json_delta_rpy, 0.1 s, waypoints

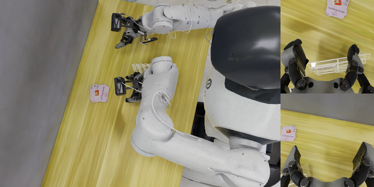R 506 -236 178, 78 15 -61, 17 -99 -3, 120. L 403 -12 144, 52 17 -84, 32 -95 0, 92. Camera 294 298 1467, 4 -22 -97, -98 -19 0

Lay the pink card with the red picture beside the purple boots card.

{"right": {"position": {"x": -0.2, "y": 0.3, "z": -0.1}, "rotation": {"roll": 0.1, "pitch": 0.3, "yaw": 0.0}}, "left": {"position": {"x": -33.7, "y": -6.4, "z": 4.4}, "rotation": {"roll": 0.0, "pitch": 0.3, "yaw": -3.0}}}
